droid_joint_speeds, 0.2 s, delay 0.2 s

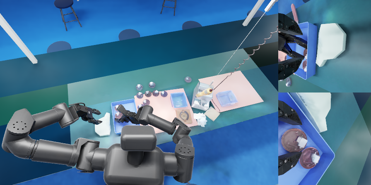R joints -44 -17 67 -104 -57 57 -17, 392 173 33, 31 61 -73, 89 -45 0, 71. L joints -5 124 -29 -135 -114 -9 27, 306 286 164, 17 -47 -86, 94 35 0, 61. Camera -90 -11 1272, 50 2 -87, 8 -100 2

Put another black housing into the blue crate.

[-0.04, 0.00, -0.08, -0.09, -0.13, 0.13, -0.08, 0.35, 0.00, 0.00, 0.00, 0.00, 0.00, 0.00, 0.00, 0.44]
